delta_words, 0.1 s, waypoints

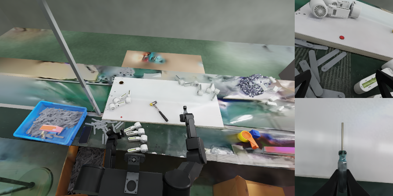R 356 1110 636, 2 91 41, 100 -3 2, 12. L -244 1111 526, 10 38 92, 96 -28 2, 99. Camera 1167, 1 78 62, 100 -2 0

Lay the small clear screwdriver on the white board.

R left 6 down 26 away 16 tipnear 2 tipleft 1 close 12 L down 2 close 1
